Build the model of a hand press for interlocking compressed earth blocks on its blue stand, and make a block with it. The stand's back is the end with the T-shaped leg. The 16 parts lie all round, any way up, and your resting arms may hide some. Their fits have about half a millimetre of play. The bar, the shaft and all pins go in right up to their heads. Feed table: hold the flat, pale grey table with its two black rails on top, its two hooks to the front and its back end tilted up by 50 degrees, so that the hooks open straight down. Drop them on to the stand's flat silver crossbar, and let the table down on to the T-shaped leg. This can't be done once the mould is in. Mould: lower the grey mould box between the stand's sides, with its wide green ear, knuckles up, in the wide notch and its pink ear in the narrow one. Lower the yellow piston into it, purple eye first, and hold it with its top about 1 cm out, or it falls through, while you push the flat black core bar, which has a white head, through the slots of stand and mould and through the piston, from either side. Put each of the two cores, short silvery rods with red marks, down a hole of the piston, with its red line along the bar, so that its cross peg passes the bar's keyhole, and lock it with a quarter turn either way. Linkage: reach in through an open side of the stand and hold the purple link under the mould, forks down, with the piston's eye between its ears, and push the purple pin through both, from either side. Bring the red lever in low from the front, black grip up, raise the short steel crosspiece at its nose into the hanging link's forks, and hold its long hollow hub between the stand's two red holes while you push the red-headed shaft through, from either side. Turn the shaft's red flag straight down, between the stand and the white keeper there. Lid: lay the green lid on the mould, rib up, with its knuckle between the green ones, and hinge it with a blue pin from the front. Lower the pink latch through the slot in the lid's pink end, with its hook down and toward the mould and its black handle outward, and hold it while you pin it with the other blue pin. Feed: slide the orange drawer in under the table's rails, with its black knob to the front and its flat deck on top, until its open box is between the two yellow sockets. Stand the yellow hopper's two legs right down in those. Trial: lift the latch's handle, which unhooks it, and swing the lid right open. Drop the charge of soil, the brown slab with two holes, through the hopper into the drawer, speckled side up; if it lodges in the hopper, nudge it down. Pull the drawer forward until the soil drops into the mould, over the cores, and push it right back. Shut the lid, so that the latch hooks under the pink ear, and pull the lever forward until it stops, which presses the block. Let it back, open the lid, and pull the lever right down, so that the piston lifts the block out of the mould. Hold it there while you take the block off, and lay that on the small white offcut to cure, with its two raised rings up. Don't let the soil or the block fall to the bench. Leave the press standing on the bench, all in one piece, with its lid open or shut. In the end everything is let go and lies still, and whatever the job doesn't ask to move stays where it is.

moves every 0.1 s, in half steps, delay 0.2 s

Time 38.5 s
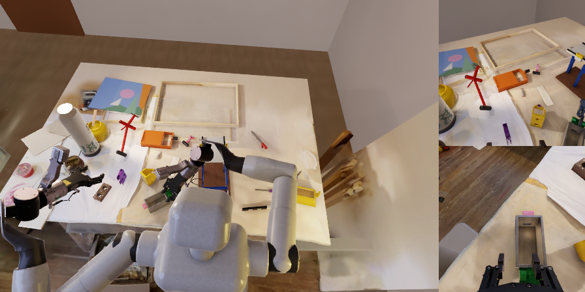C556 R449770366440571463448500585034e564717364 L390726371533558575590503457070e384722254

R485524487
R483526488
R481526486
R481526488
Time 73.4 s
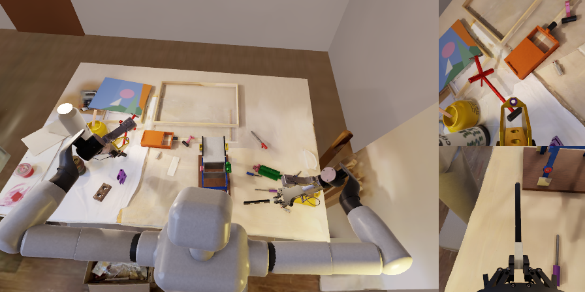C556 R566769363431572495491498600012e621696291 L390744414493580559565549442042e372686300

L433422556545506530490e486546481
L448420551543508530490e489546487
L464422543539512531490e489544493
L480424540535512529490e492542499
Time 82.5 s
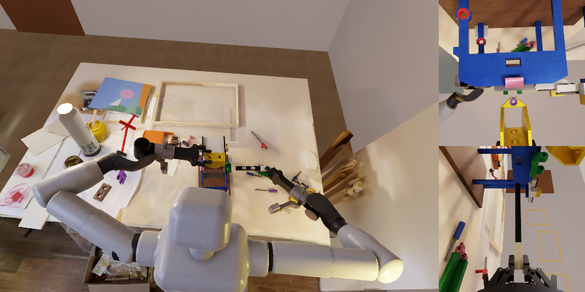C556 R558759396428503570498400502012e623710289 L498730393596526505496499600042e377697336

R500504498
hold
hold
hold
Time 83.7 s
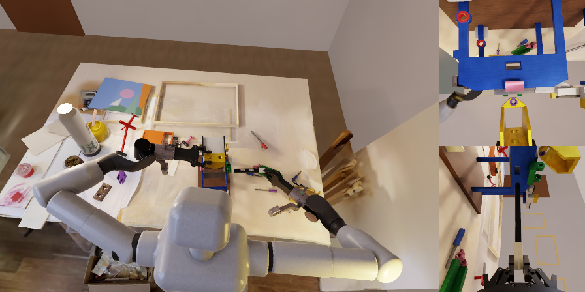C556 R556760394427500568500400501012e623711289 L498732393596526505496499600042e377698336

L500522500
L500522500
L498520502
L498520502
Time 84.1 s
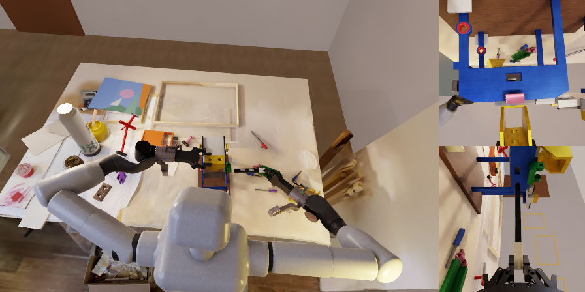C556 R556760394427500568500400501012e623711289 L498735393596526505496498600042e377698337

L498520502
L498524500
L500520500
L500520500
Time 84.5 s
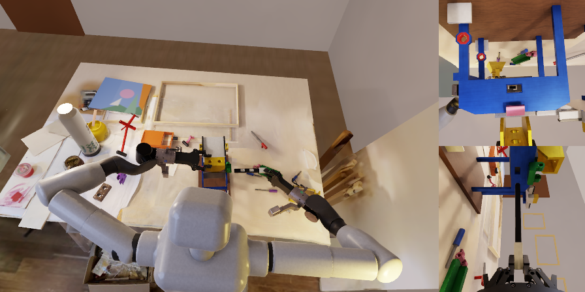C556 R556760394427500568500400501012e623711289 L498739393596526505496498600042e378699338

L498514500e498514502
L498514500e498514500
L498512500
L498514500
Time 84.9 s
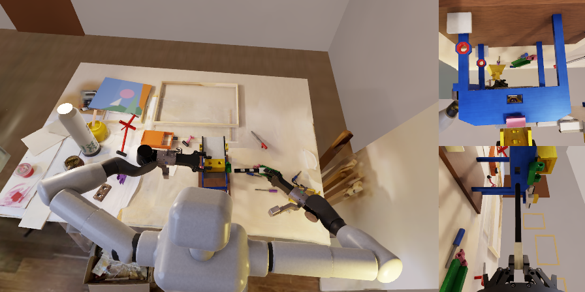C556 R556760394427500568500400501012e623711289 L498742393596527505496498600042e378700338

L498508500
L498510500
L498510500
L498514500
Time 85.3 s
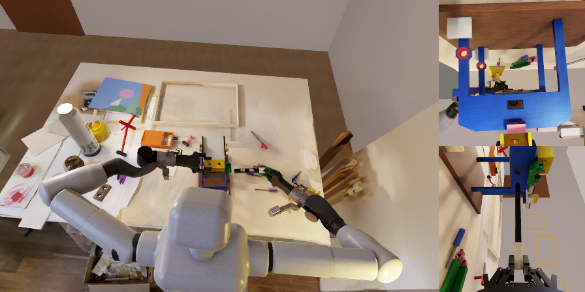C556 R556760394427500568500400501012e623711289 L498743393596526505495498600042e378702339

L498516500
L498516500
L500500500500500500490
hold
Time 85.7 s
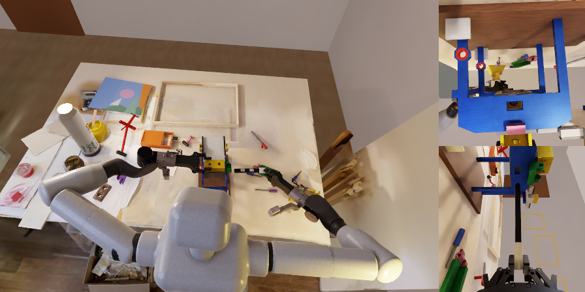C556 R556760394427500568500400501012e623711289 L498744393597525505496498600042e378702339

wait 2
L500506500
L500508500
L500512500
L500514500
L500516500498498504490
L500500500500500500490
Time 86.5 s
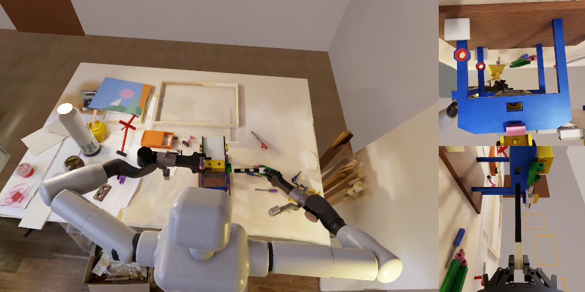C556 R556760394427500568500400501012e623711289 L498744393597524505496498600042e378702339

L500500500
hold
hold
hold
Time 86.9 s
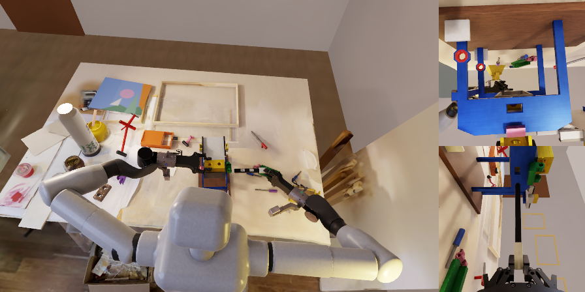C556 R556760394427500568500400501012e623711289 L498744393597524505495498600042e378702339

L500504500500500502490
L500506500
L500508500500500504490
L500512500
L500514500499498506490
L500516500499498506490
L500500500500500500490
L500500500
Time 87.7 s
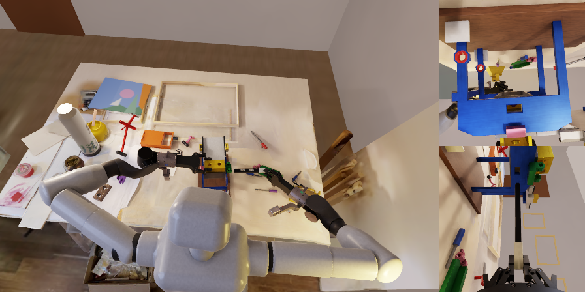C556 R556760394427500568500400501012e623711289 L498745393597526505495497600042e378702339

hold
hold
hold
hold
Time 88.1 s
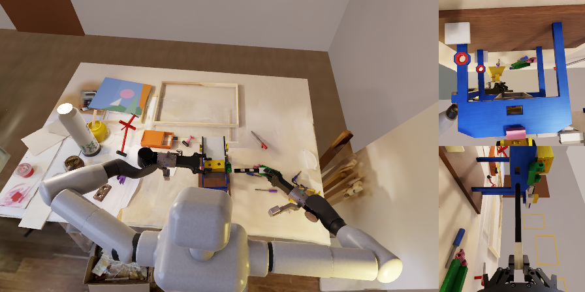C556 R556760394427500568500400501012e623711289 L498745393597525505495497600042e378702339

L500504500500500504490
L500506500499498506490
L500508500499498506490
L500512500499498506490
L500514500499498508490
L500516500499500508490
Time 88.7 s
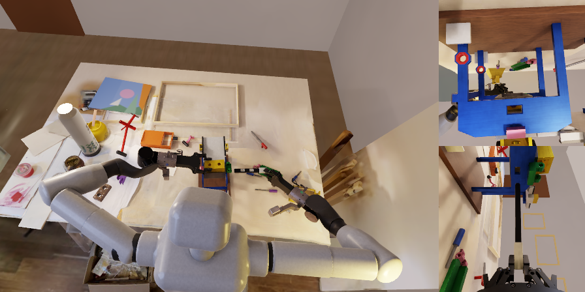C556 R556760394427500568500400501012e623711289 L498745393596527505495498600042e378702339

L500516500499500508490
L500516500499498508490
L500512502499498506490
L500512502499498506490
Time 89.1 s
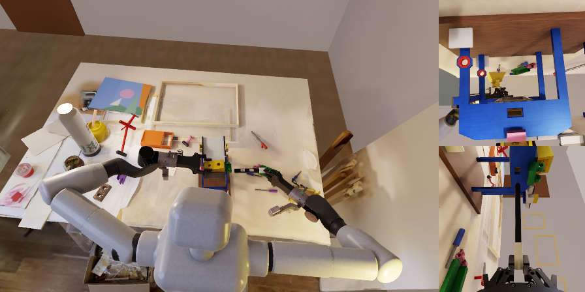C556 R556760394427500568500400501012e623711289 L498747393595531505495498600042e378701339

L500514500499500508490
L500514500501500508490
L500510500
L500510500
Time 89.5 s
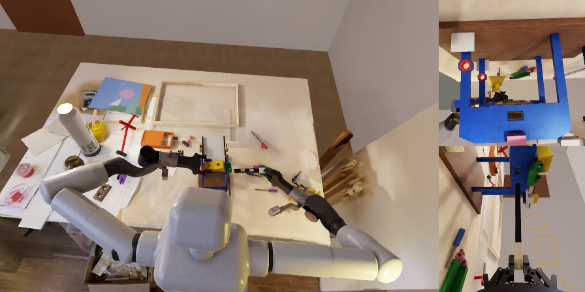C556 R556760394427500568500400501012e623711289 L498748393594534505495498600042e379700340

L500508500
L500508500
L500508500
L500508500
L500508500
L500508500
L500508500
L500508500
L500508500
L500508500
L500508500
L500508500
L500508500
L500508500
L500508500
L500508500
L500508500
L500508500
L500508500
L500504500
L500498500
L500494500
L500488500
L500492500
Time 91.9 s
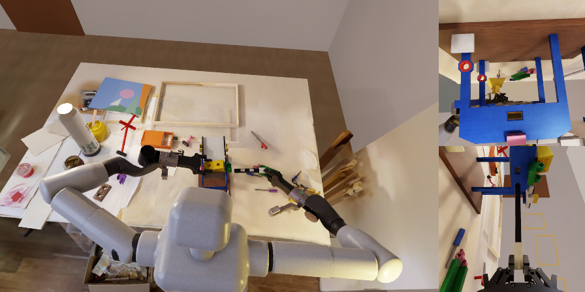C556 R556760394427500568500400501012e623711289 L498748393593536505495498600042e379700340

L500498502
L500502500
hold
hold
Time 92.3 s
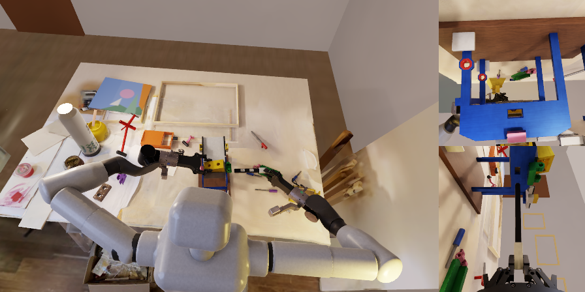C556 R556760394427500568500400501012e623711289 L498747393593536505495498600042e379699340

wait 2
L500500500498500502490
L500500500499500506490
L502498500501502510490
L502498500501502512490
L502498500499502514490
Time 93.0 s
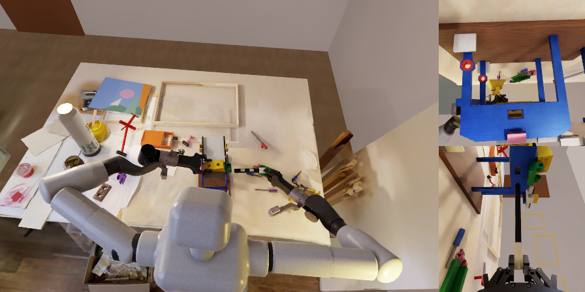C556 R556760394427500568500400501012e623711289 L498748393592539505495498600042e379699340

L502500500499504516490
L502502500499504516490
L502502500499504514490
L502502500501502512490
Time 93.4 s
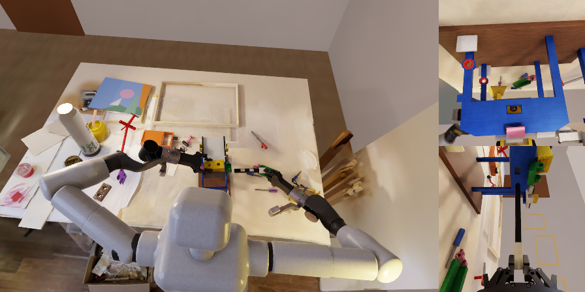C556 R556760394427500568500400501012e623711289 L498747393588547504497498600042e381696341

L502504498501502510490
L502506498
L502510498
L502512498
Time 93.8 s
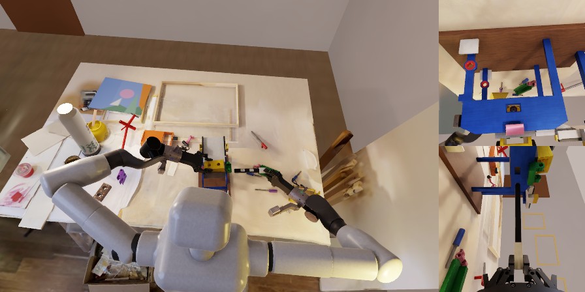C556 R556760394427500568500400501012e623711289 L498747393585553503498498600042e382693342

L500500500500500500490
hold
hold
hold
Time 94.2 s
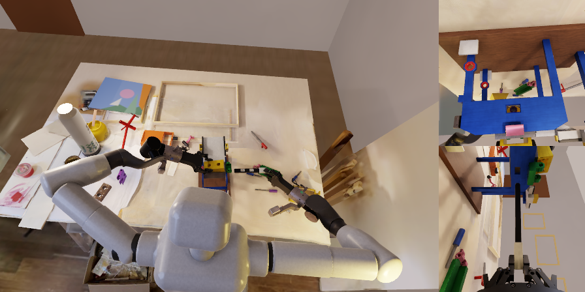C556 R556760394427500568500400501012e623711289 L498747393585553503498497600042e383693342

L500500500500500502490
L500498500500500504490
L500494500499498508490
L500492500499498512490
L500492500499498512490
L502490500501500512490
L502492500501500510490
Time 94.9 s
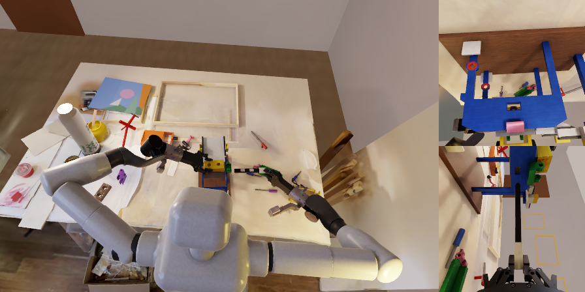C556 R556760394427500568500400501012e623711289 L498747393582557503498498600042e383691342

L502492500501500508490
L502494500
L500496500
hold
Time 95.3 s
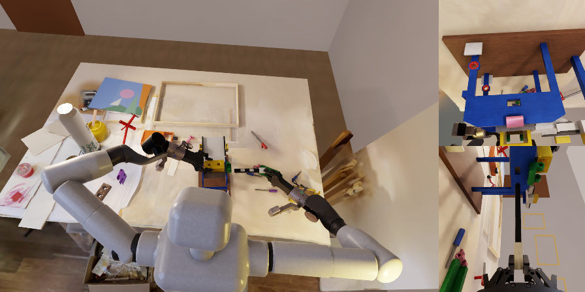C556 R556760394427500568500400501012e623711289 L498746393578563504497498600042e385688343

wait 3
L502498500
L502500500498500502490
L502502502499500506490
L502502502501500508490
L502502500501500506490
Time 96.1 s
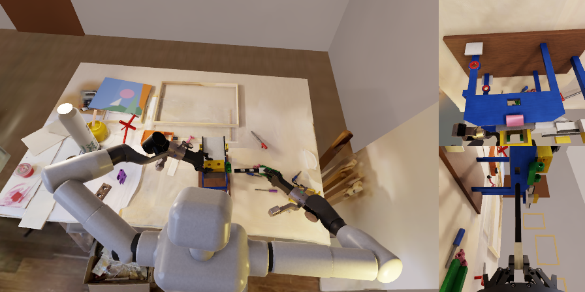C556 R556760394427500568500400501012e623711289 L498746393577564503497498600042e386688343

L502502500501500506490
L502504502
L502506502500500504490
L502508500
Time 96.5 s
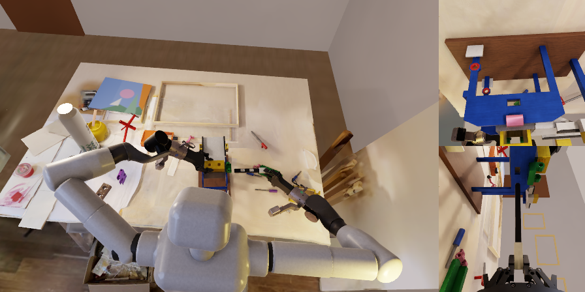C556 R556760394427500568500400501012e623711289 L499747393574567503497498600042e387686344

L500510500
L500508500
L500510500
L500510500
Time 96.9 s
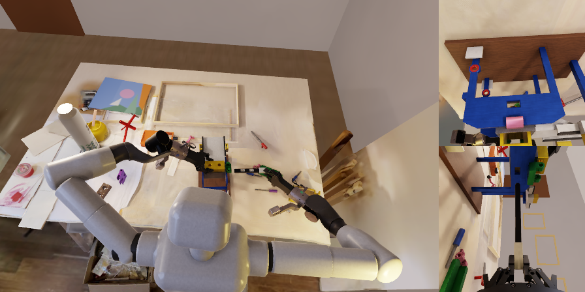C556 R556760394427500568500400501012e623711289 L499747393573568503497498600042e388686345

L500510500
L500508500
L500508500
L500508500
